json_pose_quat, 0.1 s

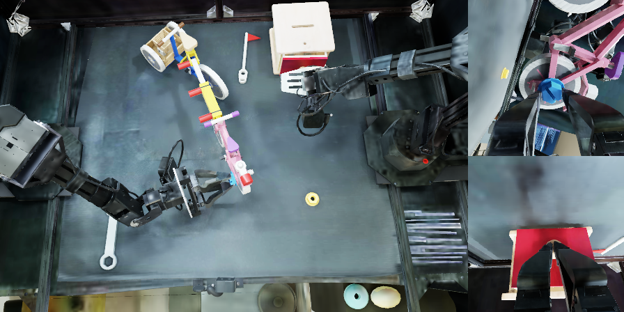R 192 -223 59, 50 -2 -87, 2 100 -1, 0. L -91 -12 102, 35 -94 -4, 37 10 92, 23. Camera -290 -27 914, 30 0 -95, -3 -100 -1
{"right": {"position": [0.192, -0.223, 0.059], "rotation": [0.257, 0.008, 0.966, -0.007], "gripper": 0.000}, "left": {"position": [-0.091, -0.012, 0.102], "rotation": [0.693, 0.671, 0.263, -0.012], "gripper": 0.023}}

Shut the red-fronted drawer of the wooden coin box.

{"right": {"position": [0.207, -0.221, 0.063], "rotation": [0.260, 0.009, 0.966, -0.004]}, "left": {"gripper": 0.000}}
